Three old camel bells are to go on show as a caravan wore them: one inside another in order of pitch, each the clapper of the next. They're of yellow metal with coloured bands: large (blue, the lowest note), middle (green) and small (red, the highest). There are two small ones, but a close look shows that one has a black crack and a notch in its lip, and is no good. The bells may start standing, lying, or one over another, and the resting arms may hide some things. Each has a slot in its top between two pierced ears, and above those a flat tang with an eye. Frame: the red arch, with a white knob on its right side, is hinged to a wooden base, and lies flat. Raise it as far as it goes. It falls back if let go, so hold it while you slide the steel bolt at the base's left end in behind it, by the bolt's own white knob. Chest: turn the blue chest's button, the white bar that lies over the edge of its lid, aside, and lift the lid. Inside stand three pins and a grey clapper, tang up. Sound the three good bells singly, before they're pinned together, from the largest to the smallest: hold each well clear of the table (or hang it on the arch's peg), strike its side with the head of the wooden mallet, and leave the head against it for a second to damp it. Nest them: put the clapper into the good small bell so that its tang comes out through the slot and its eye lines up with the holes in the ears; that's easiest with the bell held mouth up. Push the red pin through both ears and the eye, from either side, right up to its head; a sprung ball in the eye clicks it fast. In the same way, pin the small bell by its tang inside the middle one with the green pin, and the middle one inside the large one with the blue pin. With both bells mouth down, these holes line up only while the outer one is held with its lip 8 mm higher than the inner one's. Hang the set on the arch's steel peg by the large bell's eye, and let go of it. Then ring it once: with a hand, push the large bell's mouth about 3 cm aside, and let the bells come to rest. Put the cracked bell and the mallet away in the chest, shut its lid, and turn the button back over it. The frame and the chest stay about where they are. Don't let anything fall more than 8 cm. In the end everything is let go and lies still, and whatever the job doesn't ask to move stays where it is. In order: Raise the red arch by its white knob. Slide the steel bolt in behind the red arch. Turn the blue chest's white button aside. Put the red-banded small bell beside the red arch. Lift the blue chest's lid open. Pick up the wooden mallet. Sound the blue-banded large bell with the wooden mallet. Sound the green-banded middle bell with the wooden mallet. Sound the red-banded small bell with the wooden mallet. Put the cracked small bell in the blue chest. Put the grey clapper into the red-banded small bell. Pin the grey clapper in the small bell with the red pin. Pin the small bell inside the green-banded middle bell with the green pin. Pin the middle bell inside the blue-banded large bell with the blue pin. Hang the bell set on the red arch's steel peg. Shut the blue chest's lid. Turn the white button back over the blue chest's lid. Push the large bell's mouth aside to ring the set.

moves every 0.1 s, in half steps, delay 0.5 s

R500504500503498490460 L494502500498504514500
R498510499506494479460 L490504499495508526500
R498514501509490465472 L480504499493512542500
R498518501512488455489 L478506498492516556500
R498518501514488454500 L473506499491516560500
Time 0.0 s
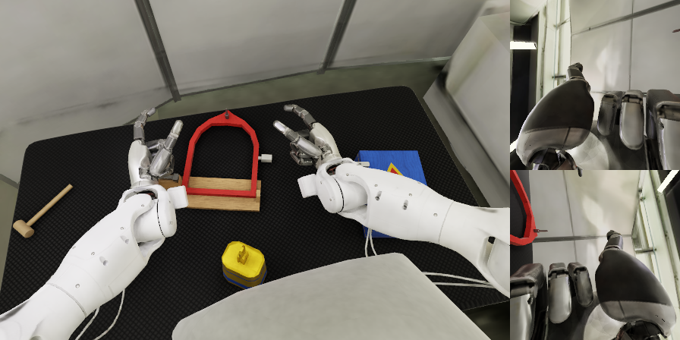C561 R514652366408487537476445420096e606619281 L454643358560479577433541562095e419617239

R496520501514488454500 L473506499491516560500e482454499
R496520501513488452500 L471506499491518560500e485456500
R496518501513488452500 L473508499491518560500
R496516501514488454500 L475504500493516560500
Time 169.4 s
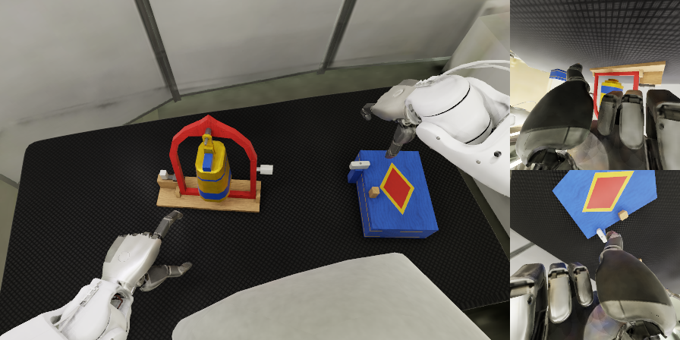C561 R572649355525596507525501403092e628597272 L459673299541582541478466591092e401592214

hold
hold
hold
hold
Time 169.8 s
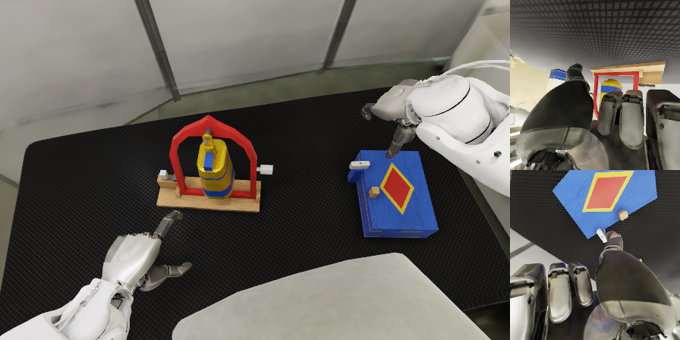C561 R572649355525596507525501403092e628597272 L459673299541582541478466591092e401592214

hold
hold
hold
hold
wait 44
done
